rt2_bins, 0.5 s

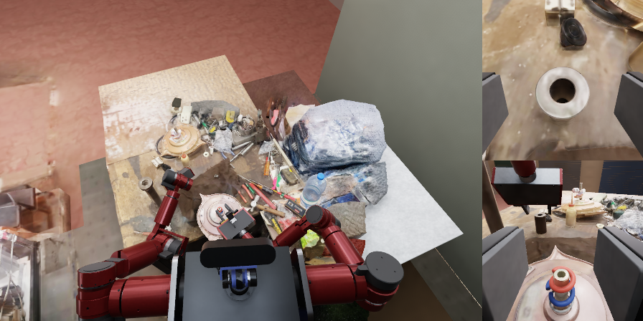R 364 58 172, 80 57 -18, 58 -81 1, 40. L 596 321 91, 55 44 -71, 62 -79 0, 66. Camera -87 0 1315, 53 -3 -85, -6 -100 0

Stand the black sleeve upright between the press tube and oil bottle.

0 128 128 128 128 128 128 125 124 125 140 128 128 128 39
